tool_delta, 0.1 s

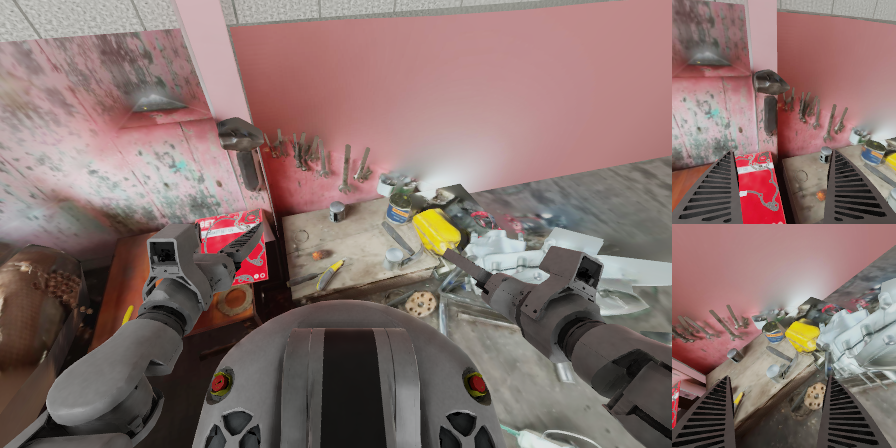R 286 483 289, -3 63 77, 88 38 -28, 119. L -219 433 353, 0 36 93, 100 -2 0, 119. Base. Camera 826, 0 77 64, 100 0 0

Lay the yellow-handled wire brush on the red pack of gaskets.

R500500500 L500500500 B509496489
